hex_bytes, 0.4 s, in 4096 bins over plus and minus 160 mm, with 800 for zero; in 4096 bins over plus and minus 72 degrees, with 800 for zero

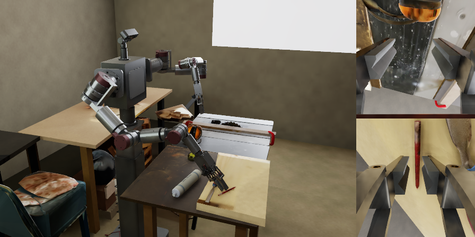R 221 844 1333, 59 78 -21, -50 56 66, 17. L 167 707 2067, 19 96 -22, 19 18 96, 49. Camera 901, 0 34 94, 100 0 0

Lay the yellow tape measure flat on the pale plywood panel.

8068038048057FD802C30800800800800800800666
